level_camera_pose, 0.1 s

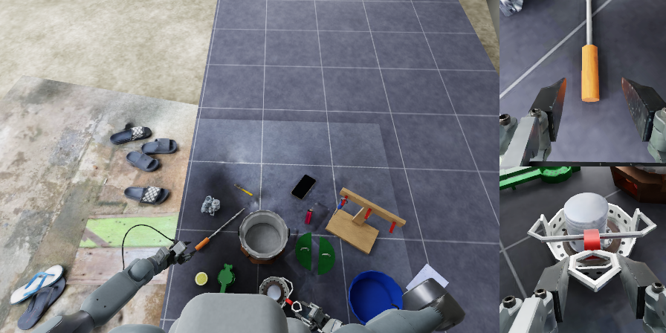R 175 1327 70, -68 57 47, 57 1 82, 40. L -287 1340 322, 49 72 49, 67 5 -74, 48. Camera 1434, -1 87 49, 100 1 0
R544832267432557547557501582040 L428835330549572549567505426048

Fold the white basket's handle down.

R547840266433557547558500582000 L428835330548572549567505426048
